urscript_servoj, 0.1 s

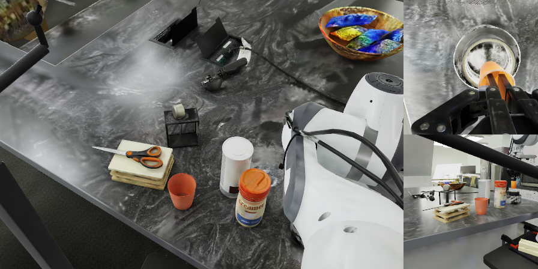R joints 10 -44 -26 -152 -19 110 11, 320 -116 159, 0 -1 -100, 26 97 -1, 8. Camera -195 -1 856, 63 24 -74, 37 -93 1
servoj([0.1680, -0.7629, -0.4492, -2.6459, -0.3296, 1.9263, 0.1968])
rq_move(230)

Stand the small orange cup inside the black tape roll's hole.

servoj([0.1675, -0.7575, -0.4596, -2.6649, -0.3328, 1.9472, 0.1972])
rq_move(193)
